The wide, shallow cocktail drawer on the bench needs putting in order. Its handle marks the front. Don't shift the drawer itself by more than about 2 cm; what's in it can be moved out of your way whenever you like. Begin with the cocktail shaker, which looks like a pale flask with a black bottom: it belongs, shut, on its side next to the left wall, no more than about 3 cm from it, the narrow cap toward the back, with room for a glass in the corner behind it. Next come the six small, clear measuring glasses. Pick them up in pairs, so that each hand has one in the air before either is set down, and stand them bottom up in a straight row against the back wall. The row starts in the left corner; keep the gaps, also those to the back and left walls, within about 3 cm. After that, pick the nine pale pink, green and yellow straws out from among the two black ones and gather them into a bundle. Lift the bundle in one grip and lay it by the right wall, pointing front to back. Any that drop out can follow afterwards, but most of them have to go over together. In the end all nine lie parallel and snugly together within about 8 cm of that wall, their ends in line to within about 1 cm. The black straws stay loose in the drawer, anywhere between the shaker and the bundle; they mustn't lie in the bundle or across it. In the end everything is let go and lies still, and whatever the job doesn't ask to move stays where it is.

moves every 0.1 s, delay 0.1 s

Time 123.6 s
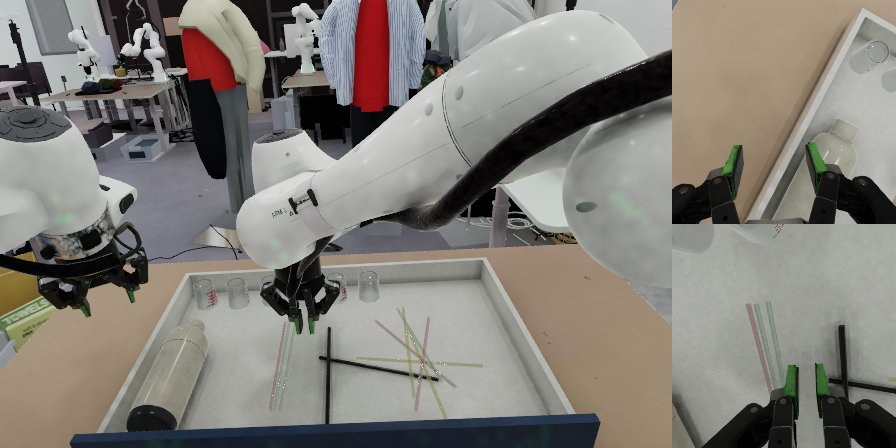C527 R485625401501600504600499492013e560522312 L406599390480591537588500548055e363504268

R536499502499504501500
R534499501498504501500
R534499501498503500500
R534498502499503501500
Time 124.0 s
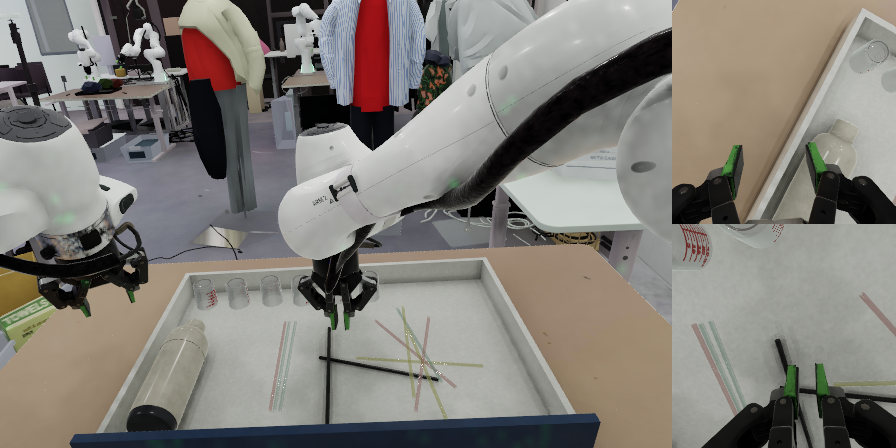C527 R501625402501600502599499486013e566517309 L406599390480591537588500548055e363504268

R534498501499504501500
R534499501499504501500
R535499501499503501500
R534499502499503501500
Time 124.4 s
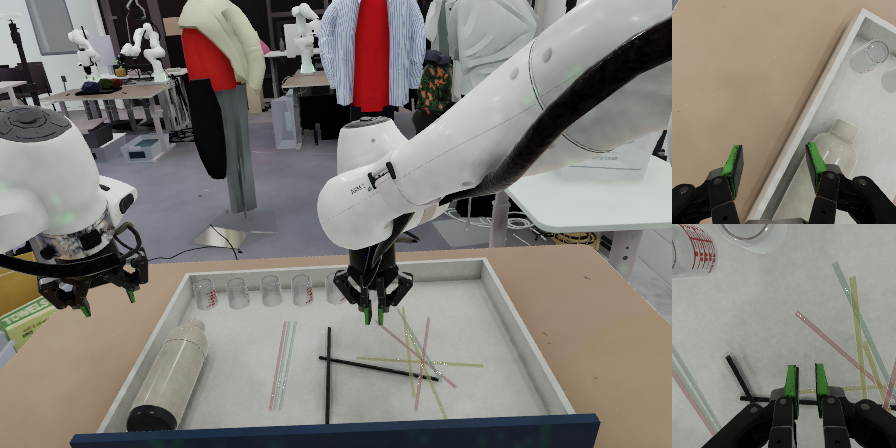C527 R515624403501600501598500480013e571513307 L406599390480591537588500548055e363504268

R531499501499503501500
R519499501
R514500500499501501500
R514499500499502500500
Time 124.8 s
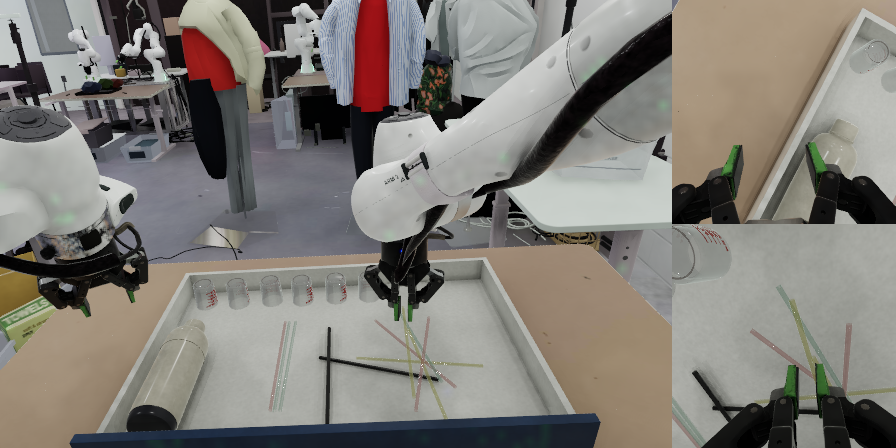C527 R525624403500600500597500477013e575511305 L406599390480591537588500548055e363504268

R517499501
R513498501500501500500
R509500500
R508500500500501501500
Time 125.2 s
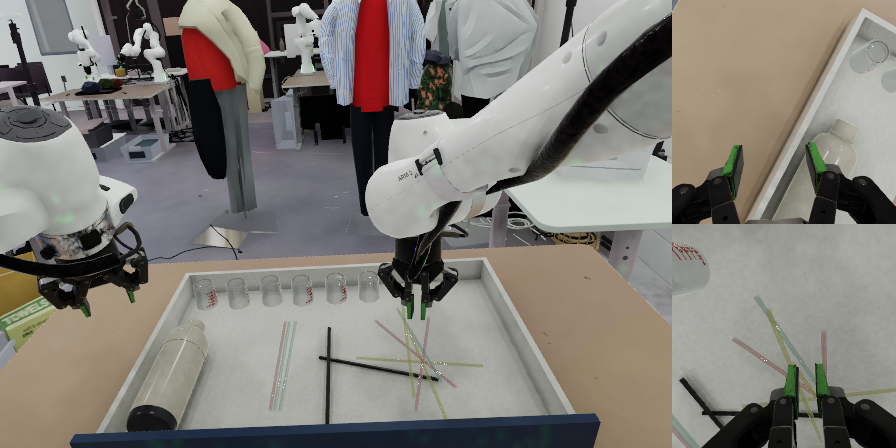C527 R531623404500600500597500474013e577510304 L406599390480591537588500548055e363504268

R507500500
R506499500
R506499500499501500500
R506500500
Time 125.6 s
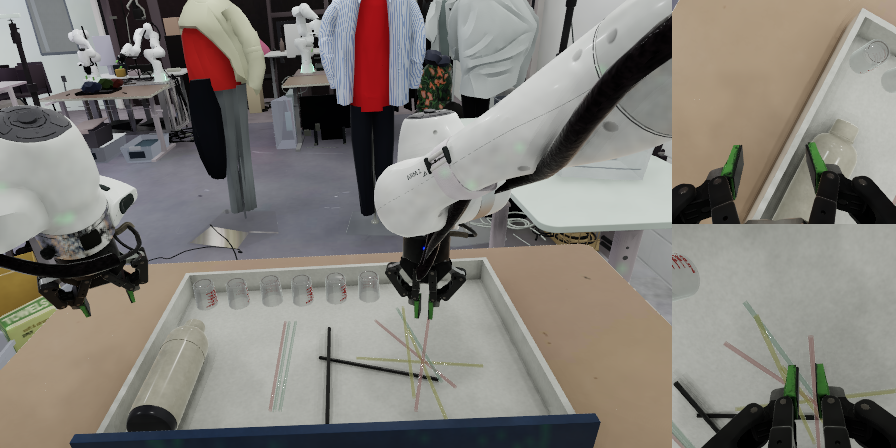C527 R534623404500600500596500473013e578510303 L406599390480591537588500548055e363504268

R503500500
hold
hold
hold
R499507500
